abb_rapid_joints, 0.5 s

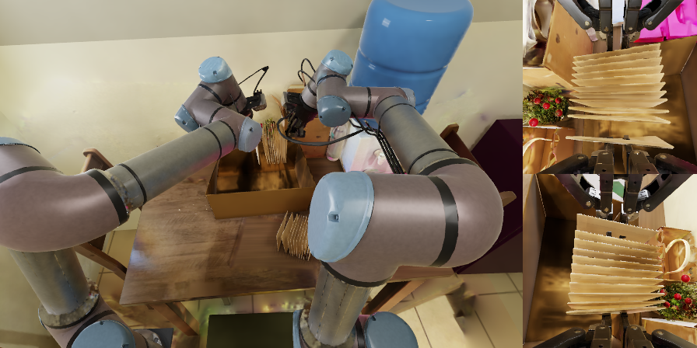R joints 84 -80 93 -112 -68 81, 611 -142 260, 17 34 -92, 98 5 20, 11. L joints 53 -73 89 -125 -97 -129, 605 -23 256, 20 -29 -94, -98 -5 -19, 12. Camera -92 -43 897, 64 0 -77, -3 -100 -2
T_ROB_R: MoveAbsJ [84.1,-79.5,93.4,-111.9,-68.4,81.5], vmax, fine, tool0;
T_ROB_R: g_MoveTo 11.4;
T_ROB_L: MoveAbsJ [52.8,-73.4,88.5,-124.9,-96.9,-129.2], vmax, fine, tool0;
T_ROB_L: g_MoveTo 11.8;

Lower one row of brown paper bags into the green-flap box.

T_ROB_R: MoveAbsJ [84.2,-73.1,103.0,-127.8,-67.8,81.2], vmax, fine, tool0;
T_ROB_L: MoveAbsJ [52.8,-67.1,97.6,-140.6,-97.0,-129.5], vmax, fine, tool0;
T_ROB_L: g_MoveTo 12.1;
